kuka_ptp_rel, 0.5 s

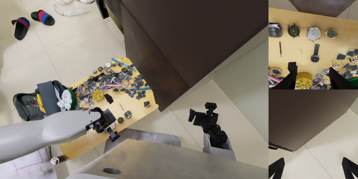R joints 40 -5 -6 119 -5 -37 3, 325 -279 127, 68 -1 -73, 0 -100 1, 89. L joints -6 65 -52 -132 -57 21 72, 195 221 162, 3 3 -100, -73 68 -1, 51. Torso joints -555. Base. Head 9 72. Camera 153 68 878, 32 4 -95, 14 -99 0

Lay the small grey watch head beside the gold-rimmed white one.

END
